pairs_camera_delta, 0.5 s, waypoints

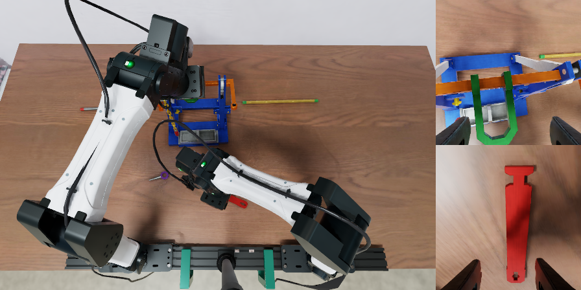R 11 147 738, 9 41 91, 42 -84 34, 41. L -67 -147 618, 23 -17 96, 97 -1 -24, 60. Camera 796, 1 -34 -94

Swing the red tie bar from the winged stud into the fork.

R: position x=+9 y=-2 z=+3 rotation rx=+0.5 ry=+1.9 rz=-0.7 grip=+1 | L: position x=+0 y=+0 z=+0 grip=+1
